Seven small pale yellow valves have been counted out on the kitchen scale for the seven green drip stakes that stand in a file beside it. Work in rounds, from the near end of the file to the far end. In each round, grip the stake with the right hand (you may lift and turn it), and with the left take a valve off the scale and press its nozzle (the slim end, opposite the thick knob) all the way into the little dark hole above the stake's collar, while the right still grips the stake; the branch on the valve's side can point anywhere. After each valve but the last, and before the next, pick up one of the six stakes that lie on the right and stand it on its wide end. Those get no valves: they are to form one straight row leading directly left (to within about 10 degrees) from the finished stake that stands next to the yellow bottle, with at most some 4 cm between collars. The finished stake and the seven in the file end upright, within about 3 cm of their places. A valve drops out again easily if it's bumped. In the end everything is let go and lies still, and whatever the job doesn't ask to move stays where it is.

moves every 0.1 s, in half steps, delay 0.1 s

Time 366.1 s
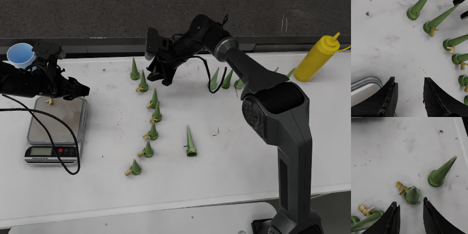C563 R495658364441581502503500600026 L451651345553577535582462458028

R534474476486528493500 L478502498492484524500
R535482464479536488500 L472502500494478528500
R535482460475540486500 L468504502496476530500
R533488458473542486500 L466504504498474530500
R529492456473542484500 L464504505500474530500
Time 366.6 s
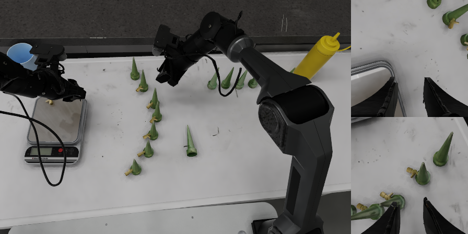C563 R502653358447584503523512597026 L448653342538587532591470472028

R527502454471540484500 L463502507504472530500
R527510454471540482500 L463502509506472529500
R529520454471540480505 L461502509510474529500
R530528452472540478505 L461504507510474527500
R531532454472540478500 L461504507514476527500
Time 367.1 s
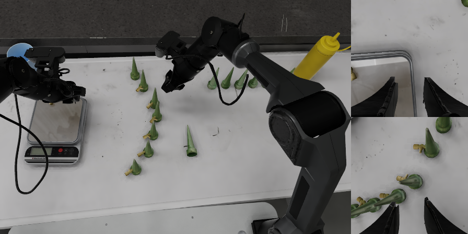C563 R507653349456590500551525583029 L443655341518593533598484491028

R531534454474538476500 L461502511516476525500
R531536454474538476500 L461500513518478523496
R534536452474538474500 L463498515520480522500
R536538452476540472500 L465496515523482520500
R536538452476540470500 L469496516525484520500
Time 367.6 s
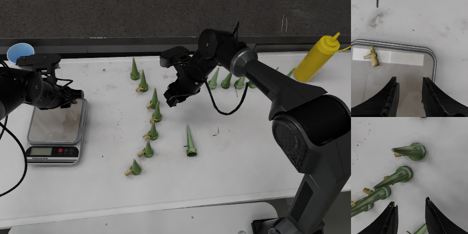C563 R512658340468594494574530560030 L437658339500593536599496511025

R538538453478538468500 L469496516525484518500
R540538451478538466500 L471494516525486516500
R542540449481538464500 L473494518527488512500
R540538453483534465500 L477494516525492510500
R533532464486524471500 L487490519521500510500
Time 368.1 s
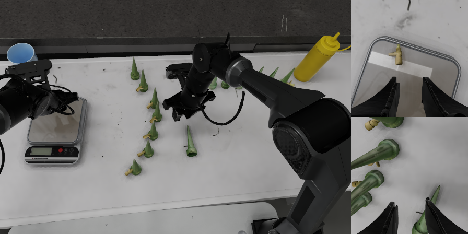C563 R517663331481597487592522533030 L430661338486590542595501530025

R532528470490520475500 L493490518520504507500
R532528472490516475500 L495490518518506507500
R532528472492514475500 L497490516516506507500
R530526478492512477500 L497490516514508507500
R528522480493508479500 L501490516514510507500
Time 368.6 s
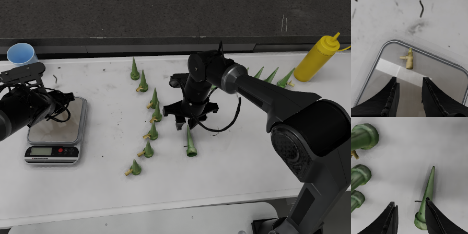C563 R519666325489598484598513517030 L427661338481587546593500538025

R527522482493506479500 L501490514512512507500
R530522480493506479500 L501490514512512507500
R532522480494506477500 L501490514512512507500
R530522480493506479500 L501490514512512507500
R527518486493502481500 L501490514509514509500
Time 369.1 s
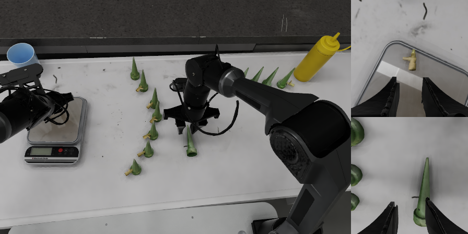C563 R520667323494598482599508509030 L427662338480586548591498541025

R525516488495500486500 L503490514509516509500
R525516492495496486500 L503490514507516509500
R523516492495496486500 L505490514507516509500
R523514494497496488500 L505488514507516509500
R523514494497496488500 L503490512508514507500
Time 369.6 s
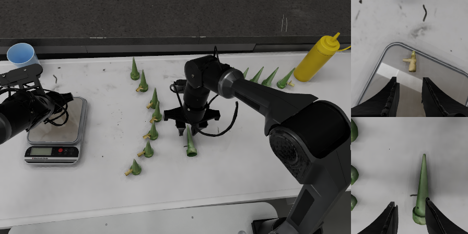C563 R521668322496598482600506507030 L426661338480585549592498540025

R519514493497496490500 L501492508506510506500
R514512495497498492500 L502496506504506504500
R508510495496498494500
R504508496
R502504498
